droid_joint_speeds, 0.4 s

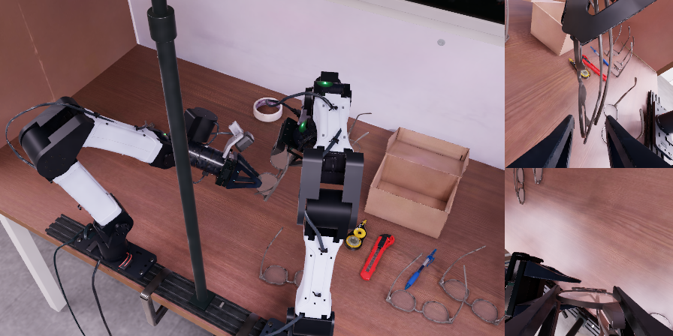R joints 23 102 94 -69 -29 9, 315 -24 214, -1 53 -85, 31 -80 -51, 49. L joints -24 73 29 12 43 -7, 256 14 167, 30 -87 -39, -75 -47 47, 30. Camera -430 -374 1021, 60 35 -72, 50 -87 0

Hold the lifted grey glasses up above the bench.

[0.00, -0.01, -0.02, 0.00, 0.00, 0.00, 0.59, -0.06, 0.06, -0.02, 0.13, -0.05, -0.05, 1.00]
